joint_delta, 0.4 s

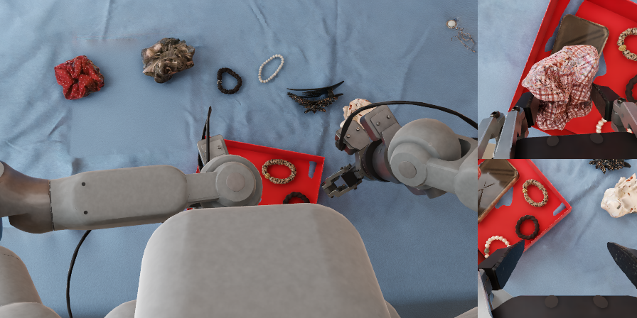R joints 13 23 -78 117 95 -40 25, 395 -194 129, 25 18 -95, 57 -82 0, 100. L joints 7 -64 64 -105 -131 -9 -82, 358 30 68, 19 5 -98, 25 -97 0, 58. Camera -36 14 1327, 36 -1 -93, -4 -100 0

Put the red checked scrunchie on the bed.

L455503518476470484495459
